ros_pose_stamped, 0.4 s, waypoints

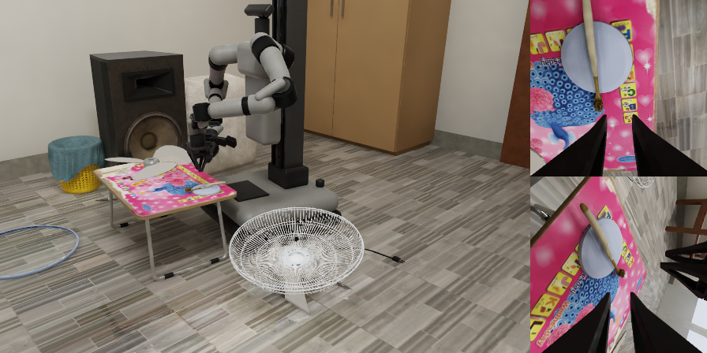R 303 36 392, 44 69 -58, 31 48 82, 19. L 383 148 401, -2 -1 -100, 5 100 -1, 24. Base. Camera 990 1697 968, -47 -81 -34, -87 50 0
right_pose: {position: {x: 0.3027, y: 0.0361, z: 0.3922}, orientation: {x: 0.252, y: 0.851, z: 0.442, w: 0.131}}
right_gripper: {position: 0.0191}
left_pose: {position: {x: 0.3830, y: 0.1477, z: 0.4007}, orientation: {x: -0.025, y: -1.000, z: 0.006, w: 0.011}}
left_gripper: {position: 0.0242}
base: {forward: 0.0000, left: 0.0000, turn_left: 0.000}

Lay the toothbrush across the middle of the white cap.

right_pose: {position: {x: 0.3027, y: 0.0361, z: 0.3922}, orientation: {x: 0.252, y: 0.852, z: 0.441, w: 0.131}}
right_gripper: {position: 0.0204}
left_pose: {position: {x: 0.3844, y: 0.1491, z: 0.4015}, orientation: {x: -0.024, y: -1.000, z: 0.004, w: 0.011}}
left_gripper: {position: 0.0258}
